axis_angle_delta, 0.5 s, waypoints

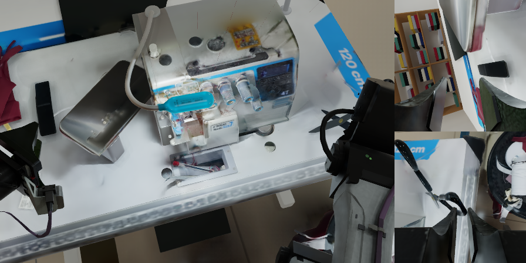R 178 -450 174, 27 -76 -59, -95 -12 -28, 14. L 383 152 122, 61 -73 -32, -21 24 -95, 45. Camera -28 -64 779, 45 -13 -88, -27 -96 0

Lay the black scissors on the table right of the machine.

right position: 4.6 -1.3 -3.2; rotation: 0.35 -0.78 -0.52 30.9; gripper: 0.0
left position: 0.0 0.0 0.0; rotation: 0.29 -0.86 -0.42 0.1; gripper: 4.4
